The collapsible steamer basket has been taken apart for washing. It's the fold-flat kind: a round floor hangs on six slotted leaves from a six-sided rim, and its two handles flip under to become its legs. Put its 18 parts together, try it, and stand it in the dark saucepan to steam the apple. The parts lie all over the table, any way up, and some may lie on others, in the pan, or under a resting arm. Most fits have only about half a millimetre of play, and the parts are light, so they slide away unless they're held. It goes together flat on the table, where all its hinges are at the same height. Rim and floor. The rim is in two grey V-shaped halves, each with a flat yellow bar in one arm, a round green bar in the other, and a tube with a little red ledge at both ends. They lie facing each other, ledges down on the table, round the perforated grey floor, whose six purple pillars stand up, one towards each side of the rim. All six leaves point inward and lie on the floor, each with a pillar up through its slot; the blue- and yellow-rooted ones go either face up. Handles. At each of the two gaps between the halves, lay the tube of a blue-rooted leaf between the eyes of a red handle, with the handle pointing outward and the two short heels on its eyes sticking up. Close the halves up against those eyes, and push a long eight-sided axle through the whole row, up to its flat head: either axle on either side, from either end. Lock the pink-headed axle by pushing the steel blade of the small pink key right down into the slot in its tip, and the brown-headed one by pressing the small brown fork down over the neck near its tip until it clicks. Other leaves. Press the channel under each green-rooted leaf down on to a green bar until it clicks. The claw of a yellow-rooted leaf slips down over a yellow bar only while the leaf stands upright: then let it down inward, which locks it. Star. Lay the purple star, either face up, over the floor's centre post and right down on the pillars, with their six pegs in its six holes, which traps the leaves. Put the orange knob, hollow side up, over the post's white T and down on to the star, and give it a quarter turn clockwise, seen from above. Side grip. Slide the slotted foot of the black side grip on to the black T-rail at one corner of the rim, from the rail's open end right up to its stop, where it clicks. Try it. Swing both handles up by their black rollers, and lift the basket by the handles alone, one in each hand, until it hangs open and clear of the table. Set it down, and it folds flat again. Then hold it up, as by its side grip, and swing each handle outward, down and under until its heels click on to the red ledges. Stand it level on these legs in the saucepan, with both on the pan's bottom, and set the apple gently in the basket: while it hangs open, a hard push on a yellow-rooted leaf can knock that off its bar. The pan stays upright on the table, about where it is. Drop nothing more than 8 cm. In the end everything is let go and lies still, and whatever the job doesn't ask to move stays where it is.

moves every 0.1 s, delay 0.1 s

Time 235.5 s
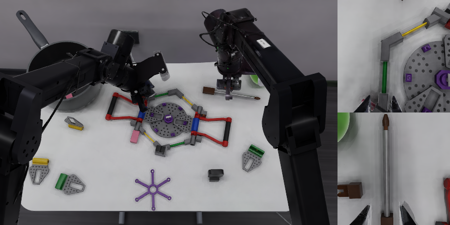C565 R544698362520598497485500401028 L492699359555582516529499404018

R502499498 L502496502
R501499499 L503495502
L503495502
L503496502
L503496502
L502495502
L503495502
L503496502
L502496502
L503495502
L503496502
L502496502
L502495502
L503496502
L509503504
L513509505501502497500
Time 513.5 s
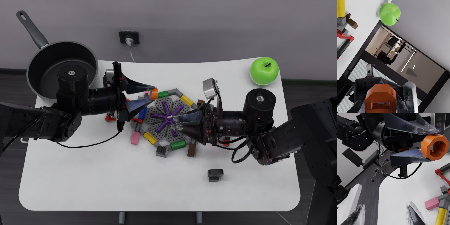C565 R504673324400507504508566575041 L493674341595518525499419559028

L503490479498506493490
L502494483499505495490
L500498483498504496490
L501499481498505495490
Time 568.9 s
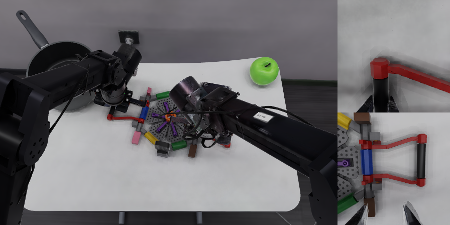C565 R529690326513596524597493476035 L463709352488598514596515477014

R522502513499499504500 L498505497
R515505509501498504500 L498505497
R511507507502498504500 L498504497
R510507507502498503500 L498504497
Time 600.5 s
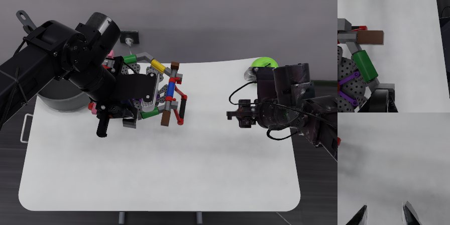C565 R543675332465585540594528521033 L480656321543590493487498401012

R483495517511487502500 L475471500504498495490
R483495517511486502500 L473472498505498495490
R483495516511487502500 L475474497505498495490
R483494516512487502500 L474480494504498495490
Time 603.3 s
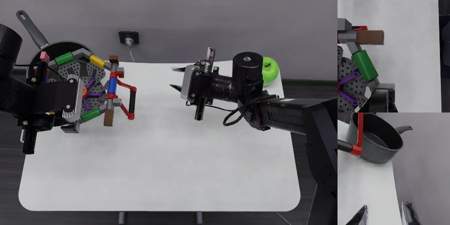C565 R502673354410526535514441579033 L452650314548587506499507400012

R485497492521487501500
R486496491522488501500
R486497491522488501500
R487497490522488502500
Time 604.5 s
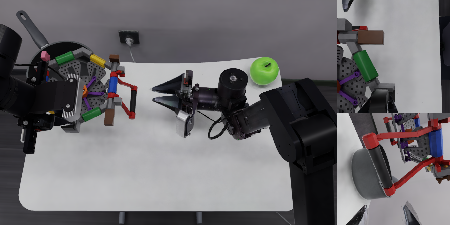C565 R491678343400504508498402520033 L453650314549587506499507400012

R496501491512495502500
R497502492510496501500
R497503492509496501500
R497503492509496501500
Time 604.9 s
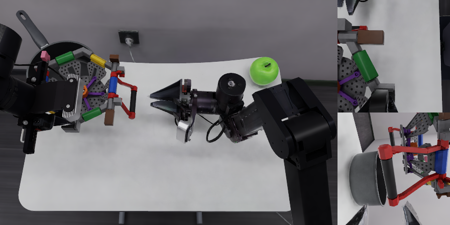C565 R490679341400502504498400508033 L453650314549587506499507400012

R497504491509496502500
R498502493508497501500
R498499495505498501500
R499498497503499501500
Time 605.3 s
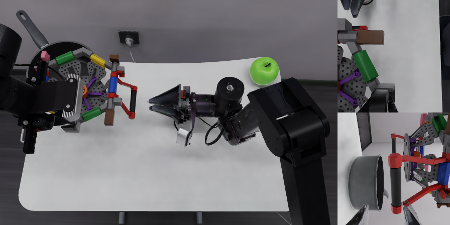C565 R489681339400501501499400500033 L453650314549587506499507400012

R499498498
R499499498
R499499498
R499499498
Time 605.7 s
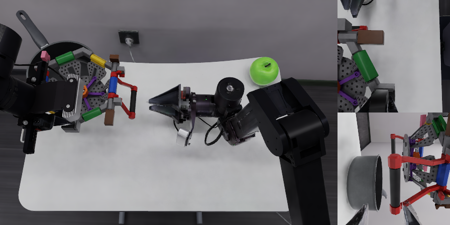C565 R489680339400500501500400499033 L453650314549587506499507400012

R499499498
R499499497
R500499498
hold
hold
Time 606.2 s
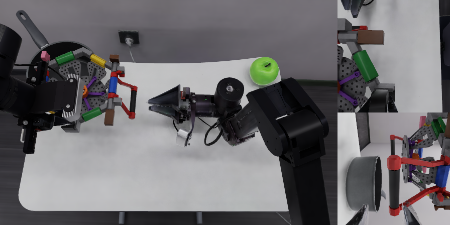C565 R489680339400500500500400498033 L453650314549587506499507400012

hold
R492496500500501499500
R485493500
R482492502501502499500
R489493504502503500500
R491496504
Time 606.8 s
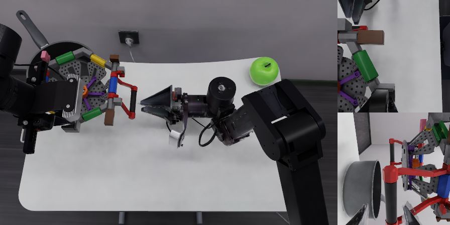C565 R483679338400501500499400499033 L453650314549587506499507400012

R492497504
R492497504
R491499502
R495500502
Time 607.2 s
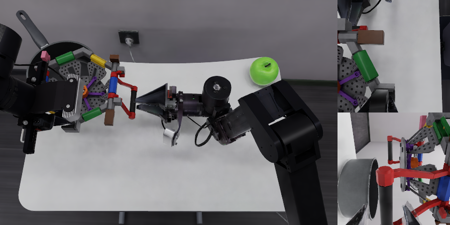C565 R481678339400500501500400498033 L453650314549587506499507400012

R495501502
R494501503
R493501503
R495501502
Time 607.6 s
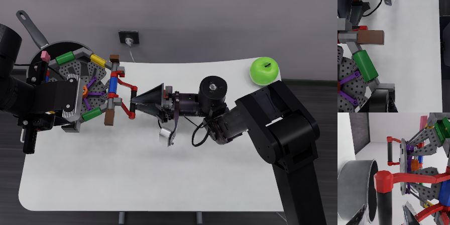C565 R479678339400500501500400498033 L453650314549587506499507400012

R499501502
R500500502
R500500502
R500500502500501499467
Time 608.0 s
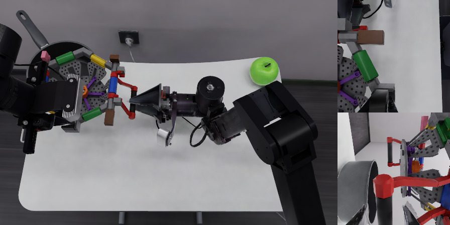C565 R478678338400500501500400498033 L453650314549587506499507400012

R500500502500501500467
R500500502500501500480
R500499502500501500488
R500499502500501500488
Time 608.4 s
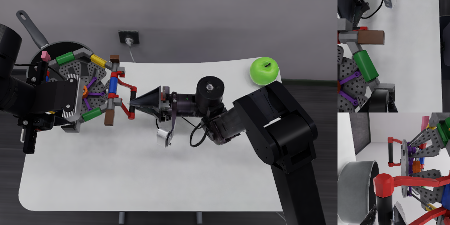C565 R478678338400501501499400498013 L453650314549587506499507400012

R500499502500501500488
R500499502
R500499502
R500499502
hold
R493502501
R487504501
R483505502
R481505501
R482503501
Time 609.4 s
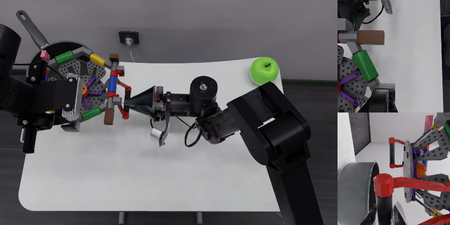C565 R473680339400501501499400498013 L452650314549587507500508400012

R482502501
R483500501
R486500501
R489499501
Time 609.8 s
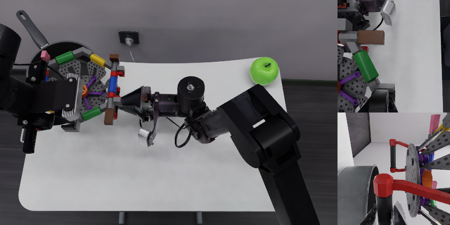C565 R466680339400501501499400498013 L453650314549587506499508400012

R494500501
R495500501
R494499500
R493499501
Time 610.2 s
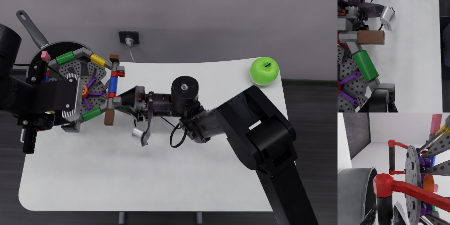C565 R464679339400501501499400498013 L453650314549587506499508400012

R492499501
R492498501
R494497501
R497497501 L502499500
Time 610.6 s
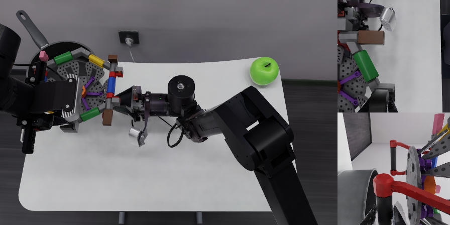C565 R462680339400502501498400499013 L452650314547588506500507400012

R498497501 L502499500
R497496501 L502499500
R497497501 L502499500
R497497501 L503499500
R498497501 L503499500
R498497501 L502499500
R498497500 L503499500
R498496501 L503499500
R498496501 L503499500
R498497500 L503499500
R498497500 L502499500
R498497501 L502499500
R498496501 L502499500
R498496501 L502499500
R498497500 L502499500
R498497501 L502499500
R498497500 L502499500
R498497500 L502499500
R498497500
R498497500
R504499500
R510501500
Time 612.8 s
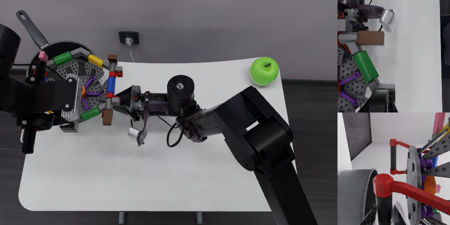C565 R462680339400502501498400499013 L452650314548587506500507400012

R508501500
R504501500
R502501500501499500524
R502501500501499500524
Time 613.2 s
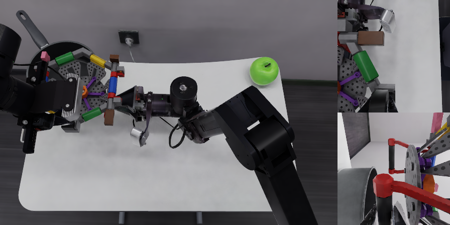C565 R463679339400501502499400498017 L453650314550586506499507400012

R502501500500500500518 L498501500
R502502500 L494503502500498504490
R502502500 L493504502500498504490
R502502499 L493504502500498504490
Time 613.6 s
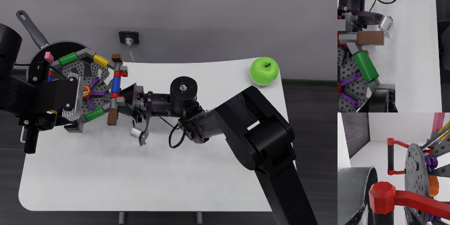C565 R463679339400500503500400498035 L454649314552585505498507400012

R502502499 L493504502500498504490
R517502499 L493504501500498504490
R530502499 L493504501500498504490
R534500499 L494503501500499504490
R523497499 L494503501500499504490
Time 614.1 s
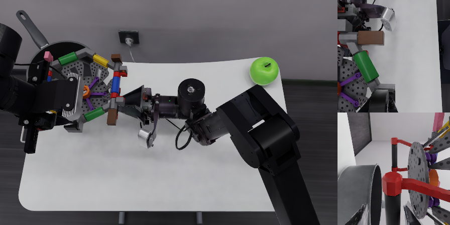C565 R471681340400501504499400500035 L454649314552585505498507400012

R517497496502498500500 L494503501500498504490
R515498495501497500500 L494503501500498504490
R516498496502497500500 L494503501500498504490
R516499498 L495503501500499503490
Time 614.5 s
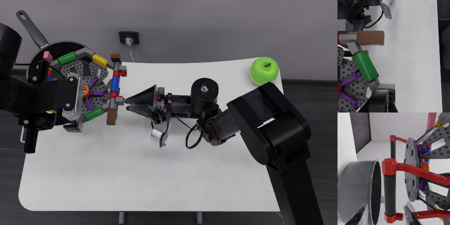C565 R477680339400501503499400499035 L454649314551586506499507400012

R512498497 L495503501500499503490
R510498497 L495503501500499503490
R509499497 L495503501500499503490
R510499498 L495503501500499503490
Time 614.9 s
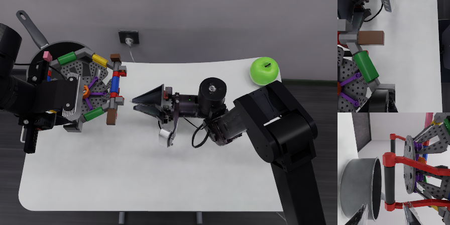C565 R480680339400501503499400499035 L454649314551586506499507400012

R510499497 L495503500500499503490
R508499497 L496503500
R504499497 L497502500
R502499497 L498502500
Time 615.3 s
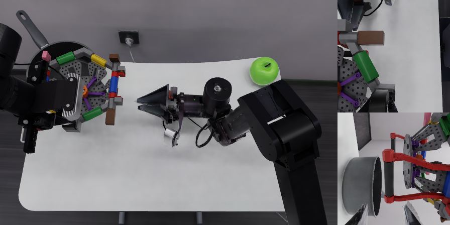C565 R482680339400501503499400499035 L453649314550586506499507400012

R502499497 L498502500
R502499497 L497502500
R502499497 L497501500
R502499499 L498501500
L498502500
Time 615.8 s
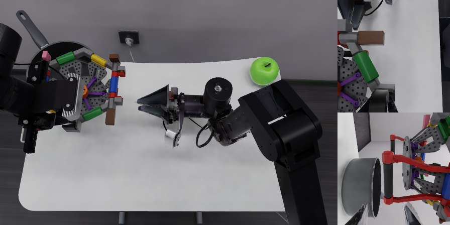C565 R483679339400501502499400498035 L453649314550586506499507400012

L498502500
L498502500
L498501500
L498502500
L498501500
L498501500
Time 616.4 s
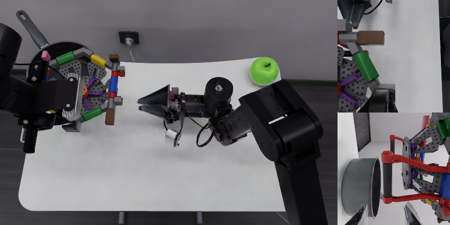C565 R483679339400501501499400498035 L453650314549587506499508400012

L498501499
hold
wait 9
L501496505498495502490
L501491510496491503490
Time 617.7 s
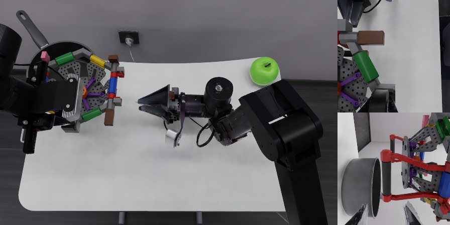C565 R483679339400501501499400498035 L452649314548587506501506400012

R510501499 L502490517494485504490
R520501499 L503492519493481505490
R504495503499505499500 L503495520492479505490
R483490506498509499500 L502495520492479505490
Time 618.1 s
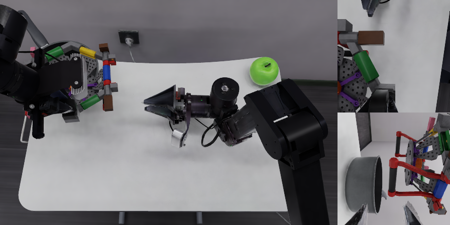C565 R488679339400501503499400499035 L454646321542590509521500402012

R466491507497514498500 L502496519493479505490
R463496508496518498500 L502497518494479506490
R475499508496515498500 L500499512496485505490
R477500507496516498500 L500500513497484505490
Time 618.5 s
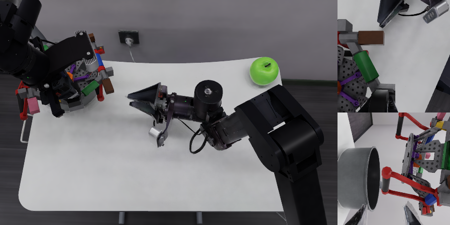C565 R474676340402504519496400501035 L455644328536593511542494409012

R473499506495519497500 L501499516496481505490
R470499503496522497500 L502499520497478505490
R470500497496521497500 L502499520497476505490
R478500497497523497500 L502500519497476506490
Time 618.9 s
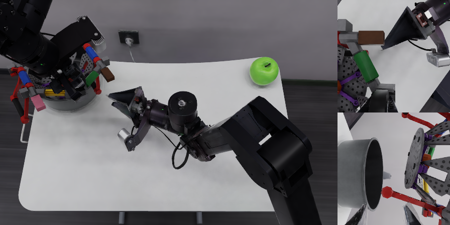C565 R463677339409511541492401507035 L457643334530594514562492422012

R482500495497523496500 L502500519498476506490
R487499491498523496500 L501501518498476505490
R489500487499523496500 L500501518499475505490
R494498484500523497500 L500502518500475505490
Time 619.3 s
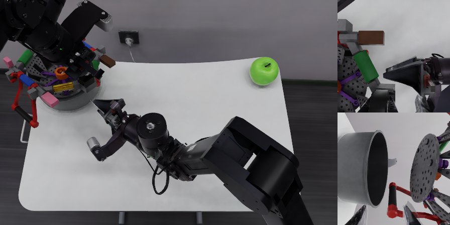C565 R457677335425517564487401511035 L461643341524595519581491442012

R498498482501523497500 L500502518500475505490
R503496478502523497500 L501502518501475505490
R505496474502523497500 L500502517501475505490
R510494471503523497500 L500503516502475504490
